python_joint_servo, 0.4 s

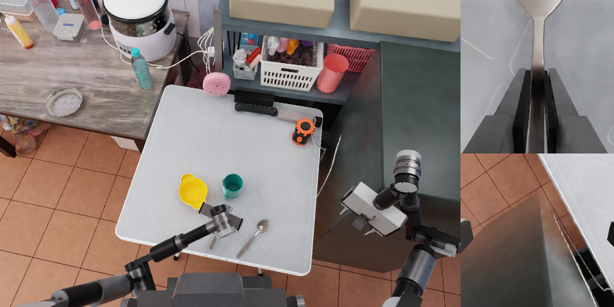R joints 155 -49 -103 -115 103 150 -67, 293 -428 326, -4 5 -100, 69 73 1, 82. L joints -104 -110 157 -94 1 112 -44, 369 -21 50, 13 -5 -99, -42 -91 -1, 7. Camera 43 -24 1313, 44 -2 -90, -1 -100 2
right.servo_j([2.705, -0.847, -1.799, -2.001, 1.804, 2.612, -1.171])
right.gripper.move(0.082)
left.servo_j([-1.818, -1.922, 2.737, -1.632, 0.009, 1.953, -0.761])
left.gripper.move(0.007)

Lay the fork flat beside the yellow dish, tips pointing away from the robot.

left.servo_j([-1.832, -1.939, 2.731, -1.652, 0.006, 1.993, -0.768])
left.gripper.move(0.000)
